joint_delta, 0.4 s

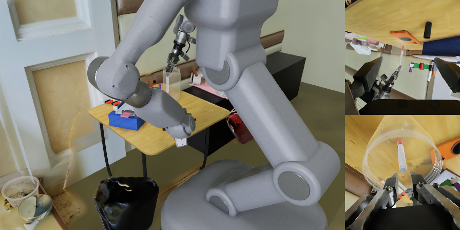R joints 30 48 -109 77 -107 12 23, 527 -213 155, 17 36 -92, -90 44 0, 24. L joints 62 -41 56 -95 152 26 29, 212 47 95, 69 -59 -42, 60 79 -13, 88. Camera -568 827 713, 62 -62 -48, -70 -71 0

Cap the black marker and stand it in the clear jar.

R597488508575521585523501 L500500500500500500500499
